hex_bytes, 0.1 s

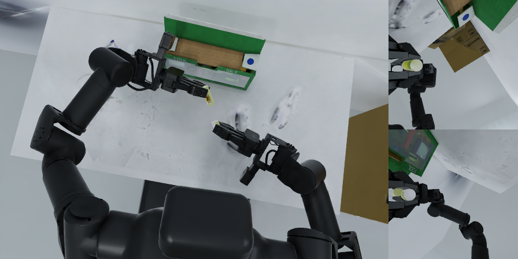R 74 977 137, -89 -1 45, -22 -87 -45, 21. L 24 940 244, 93 0 -36, -19 -85 -49, 21. Camera 1191, 0 99 14, 100 0 0

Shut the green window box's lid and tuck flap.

800800800800800800FFF7CF7F68097F87F57E8FFF
